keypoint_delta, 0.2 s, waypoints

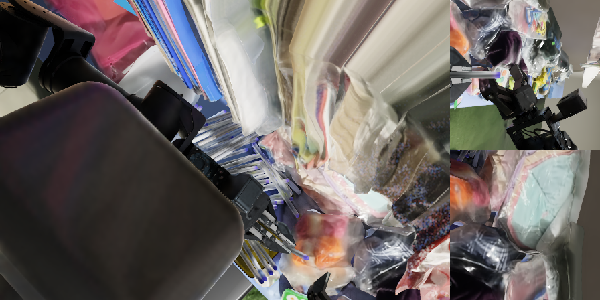R 235 769 -114, 42 57 71, 86 0 -51, 106. L 100 717 -37, 73 30 -61, -61 -10 -79, 7. Camera 929, 0 98 17, 100 0 0

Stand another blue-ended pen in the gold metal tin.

R500500500496500503504500498 L501529504493476488488473474
